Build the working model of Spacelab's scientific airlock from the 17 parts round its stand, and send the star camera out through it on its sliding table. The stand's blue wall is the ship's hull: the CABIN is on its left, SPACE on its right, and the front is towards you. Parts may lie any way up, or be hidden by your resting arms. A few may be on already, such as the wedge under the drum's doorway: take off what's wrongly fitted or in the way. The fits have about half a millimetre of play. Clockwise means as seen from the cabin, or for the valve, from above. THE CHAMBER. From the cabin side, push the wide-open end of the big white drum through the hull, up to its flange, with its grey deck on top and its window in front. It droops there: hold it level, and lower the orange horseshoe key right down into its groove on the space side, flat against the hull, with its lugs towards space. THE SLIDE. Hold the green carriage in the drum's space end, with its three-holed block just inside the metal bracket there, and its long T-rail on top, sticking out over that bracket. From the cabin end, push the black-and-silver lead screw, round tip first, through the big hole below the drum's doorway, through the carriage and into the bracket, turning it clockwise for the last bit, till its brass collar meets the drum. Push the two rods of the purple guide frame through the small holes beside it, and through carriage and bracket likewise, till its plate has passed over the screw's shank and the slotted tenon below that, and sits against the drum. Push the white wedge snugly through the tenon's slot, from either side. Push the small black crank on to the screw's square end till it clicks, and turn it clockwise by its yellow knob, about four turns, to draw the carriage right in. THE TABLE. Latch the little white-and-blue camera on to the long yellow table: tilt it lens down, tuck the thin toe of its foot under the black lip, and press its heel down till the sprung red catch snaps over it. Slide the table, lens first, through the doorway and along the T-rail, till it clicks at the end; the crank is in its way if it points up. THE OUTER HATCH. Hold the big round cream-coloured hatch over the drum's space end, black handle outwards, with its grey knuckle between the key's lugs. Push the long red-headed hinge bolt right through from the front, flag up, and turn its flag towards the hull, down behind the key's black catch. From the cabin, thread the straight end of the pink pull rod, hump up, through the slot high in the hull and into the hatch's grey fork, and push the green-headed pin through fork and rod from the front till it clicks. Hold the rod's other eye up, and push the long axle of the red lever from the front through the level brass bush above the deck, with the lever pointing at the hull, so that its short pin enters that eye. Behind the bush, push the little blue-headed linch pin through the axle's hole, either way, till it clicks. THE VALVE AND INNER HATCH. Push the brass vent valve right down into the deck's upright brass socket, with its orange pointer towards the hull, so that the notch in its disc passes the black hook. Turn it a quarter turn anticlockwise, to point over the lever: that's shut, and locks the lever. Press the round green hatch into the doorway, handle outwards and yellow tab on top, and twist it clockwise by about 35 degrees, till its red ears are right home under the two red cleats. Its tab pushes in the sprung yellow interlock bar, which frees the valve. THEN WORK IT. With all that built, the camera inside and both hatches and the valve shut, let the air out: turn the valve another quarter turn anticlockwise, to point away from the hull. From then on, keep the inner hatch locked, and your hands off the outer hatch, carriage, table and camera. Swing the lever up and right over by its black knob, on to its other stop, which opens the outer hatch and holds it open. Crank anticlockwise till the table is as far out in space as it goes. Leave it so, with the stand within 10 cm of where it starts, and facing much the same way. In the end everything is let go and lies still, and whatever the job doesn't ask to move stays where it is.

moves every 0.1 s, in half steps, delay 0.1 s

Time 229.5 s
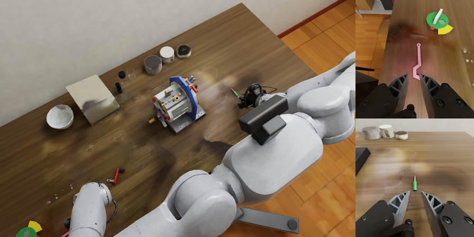C565 R574776405464571561586500551024e648671371 L410776260462588473442501582020e456659230

R492514512 L493518495502498501500
R489514512500498500500 L496520499
R489514512499496502500 L496518499
R489514512 L496518499504498501500e510522492
R495512511 L494516498
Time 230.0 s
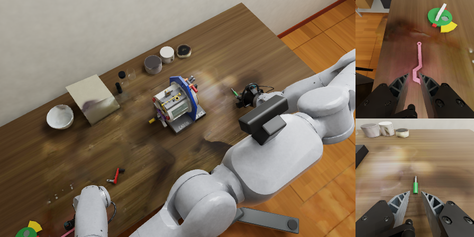C565 R573780408463571560585500552024e646673372 L409780260461588474442499581020e459667226

R493508507502498501500 L497512498
R495504504502498501476 L498506499500500500479
R497502501500498500476 L500502500500500500479
R500500500500498500489 L500500500500500500492
R500500500500500500491 L500500500500500500493
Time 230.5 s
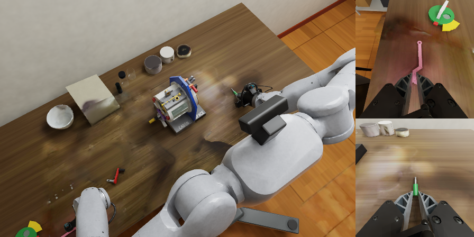C565 R572781409462570560585500553010e645674373 L408782259461588474442498581008e460669226

R500500500500500500491 L500500500500500500492
R500500500500500500491
R500494500 L500496500
R500490500 L500490500
R501484503 L499484502
R499478504 L499480502
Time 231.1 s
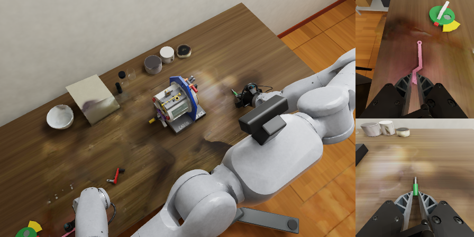C565 R572780408462571559584500554010e645673373 L408780259462589474441499581008e459667226

R499482504 L499484502
R499490504 L497492501
R499494504
R499496504
R499496504
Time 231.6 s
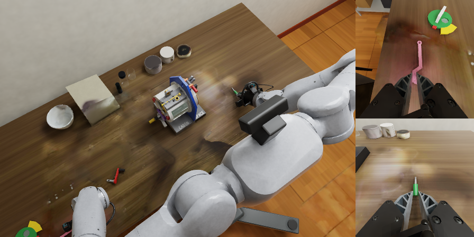C565 R572778408462571560585500553010e646672372 L408778259461588474442499581008e457662229

R501498503
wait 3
R491488496498500511491 L509490518503510507493
R481478489495502518491 L517480536504522515493
R464456475487504537491 L538464565502544528493
R445438460480504557491 L554452588502560540493
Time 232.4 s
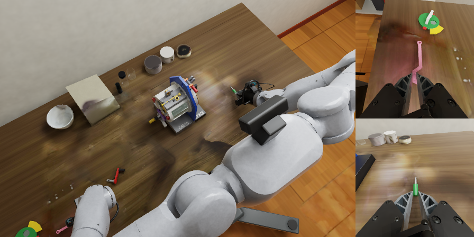C565 R566772406451566557584516552010e648670371 L410773268445582484456488589008e454657233

R437422454472504568491 L572450603498566545493
R430414447466502574491 L575450603493566549493
R426406449461498575491 L580448603486566559493
R424408445455492573491 L588442612481572567493e484590555
R423408447452488569491 L601430628475578580493e518624502
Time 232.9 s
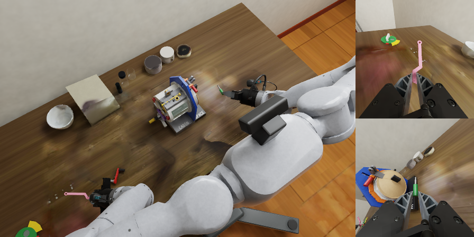C565 R546748393415536538549580535010e651667369 L420761288419557512508491599008e452661238

R421410446450484565491 L616420645469584591493e568668447
R426422456454482556491 L626400649462584605493e600686418
R431432467458480547491 L626374645454584624493e607678418
R447456485472486530491 L627350636447582641493e610664421
R458472501485492519491 L624332624442574652493e603640428
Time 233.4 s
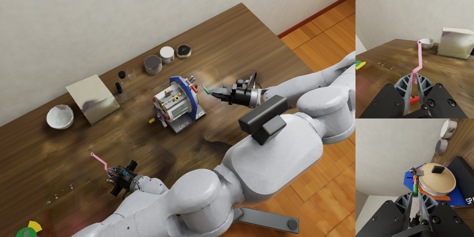C565 R529730383402504517504600503010e647672371 L438756318421535550557516580008e455677240

R475486507493496510491 L617330612439564650493e588606442
R485494507 L609344606439554638493e562570463
R494500505 L604362613441550617493e530538489
L599382624443546597493e500516517
L593404627452546576493
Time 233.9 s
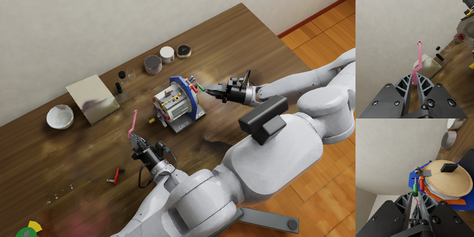C565 R526728385401500515500600500010e645674373 L462729345440499580538588529008e462690237

L582418624462548559493
L575446607474552548493
L570464596484556545493
L553492571493542532493
L537506549501526520493
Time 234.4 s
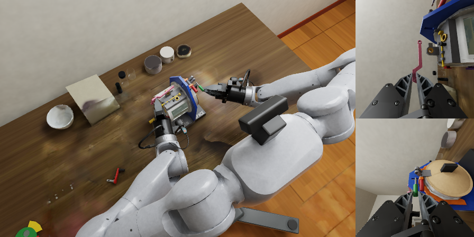C565 R526728385401500515500600500010e645674373 L482717371481501598502600499008e455686248

L525518527500514510493
L513512513
L507506505
hold
hold
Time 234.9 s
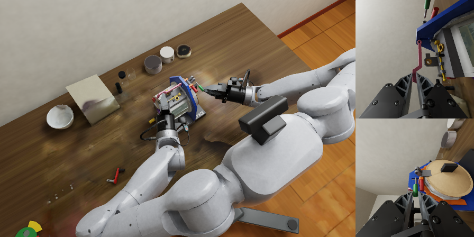C565 R526728385401500515500600500010e645674373 L486720375487500599498600499008e454688252

hold
L500506500496494499493
L501510498494490498493
L510506500498494496493
L509510501
L506510502
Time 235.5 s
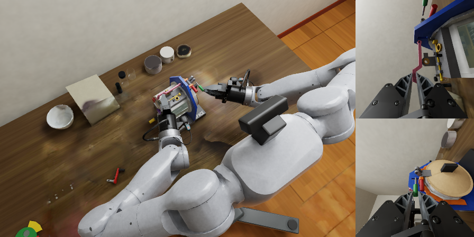C565 R526728385401500515500600500010e645674373 L487721375483503598499600497008e455689254

L502510501
L500508500
L500506500
hold
Le506506492
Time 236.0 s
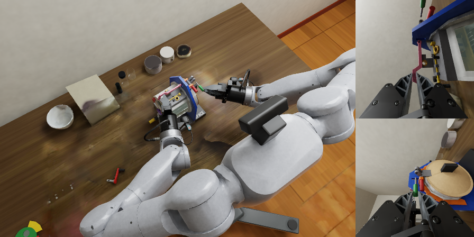C565 R526728385401500515500600500010e645674373 L487722375482503598499600497008e455691254

Le506506492
hold
hold
hold
R498500503501502498491 L502500501
R495502507499506497491 L503500499
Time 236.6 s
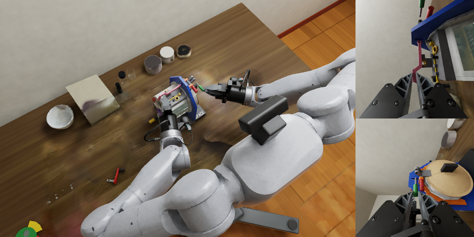C565 R526728385401500516500600500010e645674373 L487723375482503598499600497008e456691254

R494502508498508499491 L503498499
R496502502 L504498501
L507498505
L508498506
L508498506
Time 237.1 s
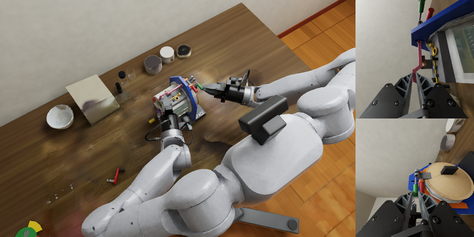C565 R525728386402501519500600500010e644675373 L488723376482503598499600496008e456692254

L510500507e510516500
L512500508502502501493e511518498
L510502507
L507502505
L507500505
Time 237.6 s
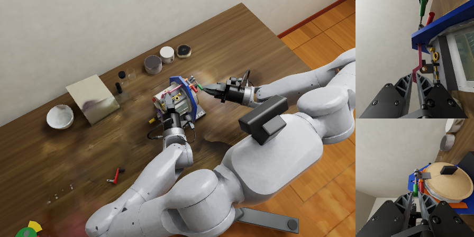C565 R525729386402501519501600499010e644675373 L490723378483503599499600497008e458695255

L508500506
L509500508
L507500505
L507500505
L508500506e511516498
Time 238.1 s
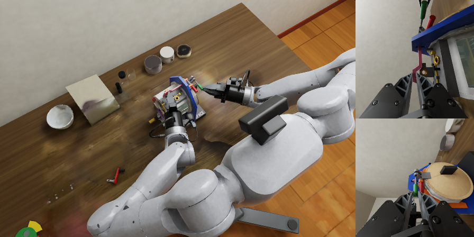C565 R525729386402501519501600499010e644675373 L492723379483503599499600497008e458696256

L508500506e513516495
L507502505
L508502506
L507500507
L507502507
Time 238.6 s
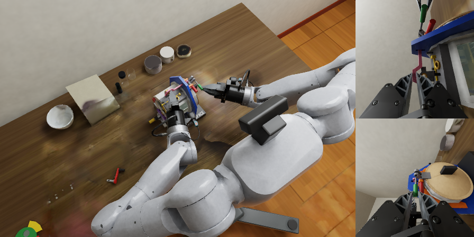C565 R525729386402501519501600499010e644675373 L494723380483503599499600497008e460699257

L510502507
L508502506e512514496
L508500506e515514493
L507502505
L507502505
